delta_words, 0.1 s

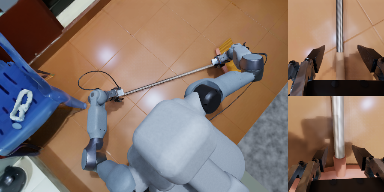R 557 1407 500, -12 99 7, -32 -10 94, 51. L -162 1343 248, 37 90 24, 32 12 -94, 65. Camera 1435, 0 99 17, 100 0 0

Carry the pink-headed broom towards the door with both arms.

R away 1 tipaway 0 open 3 L left 2 down 1 near 1 tipaway 0 close 1
